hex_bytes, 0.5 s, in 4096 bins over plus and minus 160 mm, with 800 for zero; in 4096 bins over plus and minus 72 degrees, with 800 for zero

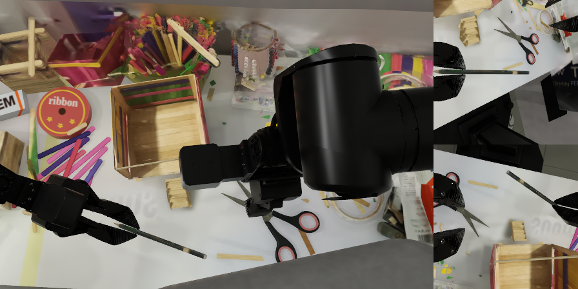R 49 743 138, -17 98 -1, -13 -1 99, 33. L -144 813 83, 67 72 -21, -34 5 -94, 7. Camera 897, 0 96 28, 100 0 0

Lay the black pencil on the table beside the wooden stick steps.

2CAB7A8E181B6DA70185D4FB7DE7FB5E66EFA68FFF
